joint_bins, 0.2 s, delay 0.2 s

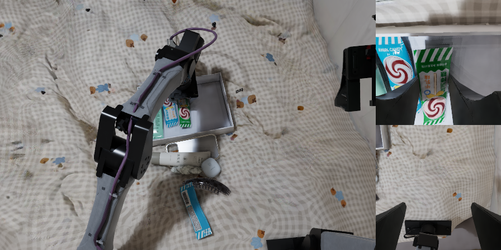R joints -11 85 112 -88 -5 -10, 273 -303 340, 49 -1 -87, 1 -100 1, 87. L joints -27 148 128 -56 -6 -28, 464 23 7, 25 0 -97, 3 -100 1, 37. Camera 67 27 810, 36 -2 -93, -9 -100 -2

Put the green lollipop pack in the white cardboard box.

128 128 128 128 128 128 255 126 127 126 130 129 129 0
